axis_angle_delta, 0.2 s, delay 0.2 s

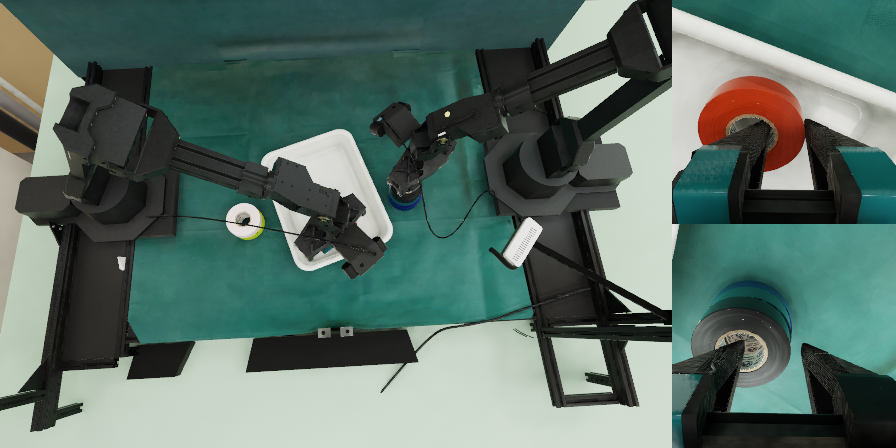R -7 -195 62, 0 1 -100, 62 -79 -1, 42. L -124 -7 43, -1 -3 -100, -62 79 -1, 24. Camera -315 -11 807, 28 -1 -96, -6 -100 -1

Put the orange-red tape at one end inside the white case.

right position: 0.2 -0.1 -0.3; rotation: -1.00 0.02 -0.01 0.5; gripper: 4.2
left position: 0.3 0.7 -1.9; rotation: 0.95 -0.31 -0.02 2.2; gripper: 0.0
